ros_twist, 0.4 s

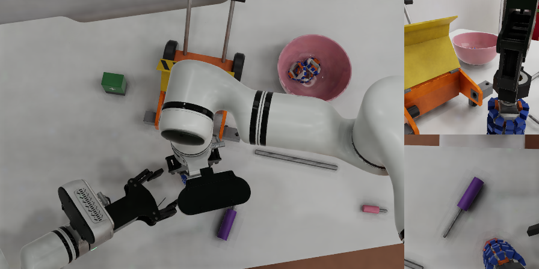R 315 -2 142, 0 0 -100, -9 100 0, 42. L 290 57 88, 38 -77 -50, -89 -45 1, 58. Camera 152 9 975, 25 -4 -97, -15 -99 0

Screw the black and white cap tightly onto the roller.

right_twist: {linear: {x: 0.000, y: 0.000, z: 0.000}, angular: {x: 0.00, y: 0.00, z: 0.00}}
right_gripper: {position: 0.000}
left_twist: {linear: {x: -0.003, y: 0.008, z: -0.069}, angular: {x: -0.07, y: -0.05, z: -0.03}}
left_gripper: {position: 0.059}
